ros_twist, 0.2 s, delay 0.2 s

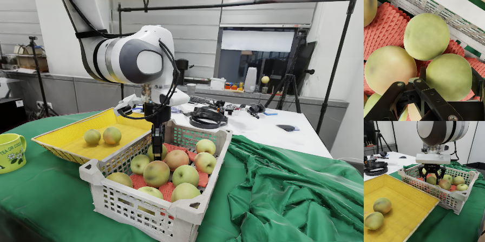R 500 -47 73, -2 -2 -100, 86 51 -2, 59. Camera 93 -297 357, 86 38 -34, 42 -91 5

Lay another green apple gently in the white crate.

twist: {linear: {x: 0.000, y: 0.002, z: 0.000}, angular: {x: 0.00, y: 0.00, z: 0.00}}
gripper: {position: 0.019}
